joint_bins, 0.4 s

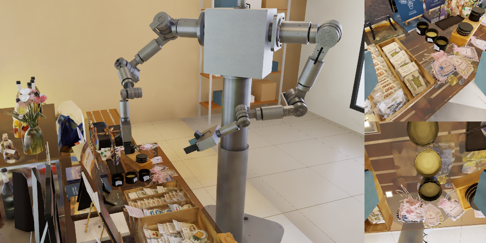R joints 120 -46 17 90 46 -64 -81, 294 -467 195, 1 0 -100, -76 -65 -1, 81. L joints -81 -108 152 -71 -12 27 32, 254 -133 258, 17 -84 -51, -98 -20 0, 82. Torso joints 349. Base. Camera 1574 505 916, -84 -43 -34, -46 89 0

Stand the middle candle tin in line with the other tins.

done
